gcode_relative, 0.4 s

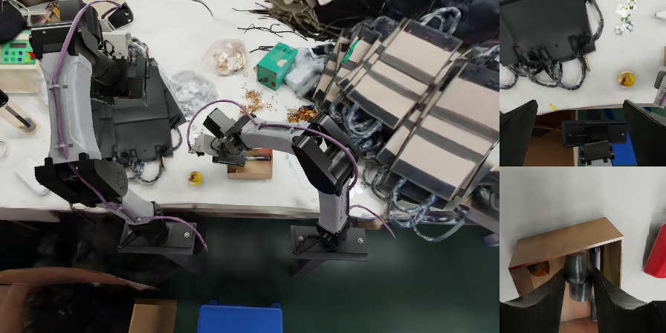R 249 36 40, 21 27 -94, 98 -4 21, 27. L 276 303 300, 45 -2 -89, -3 -100 1, 87. Camera -198 -39 838, 47 3 -88, 4 -100 -2

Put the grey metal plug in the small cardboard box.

T1 G91 G1 X4.8 Y-0.6 Z-4.1 A-0.5 B-1.4 C-0.2 S20.8
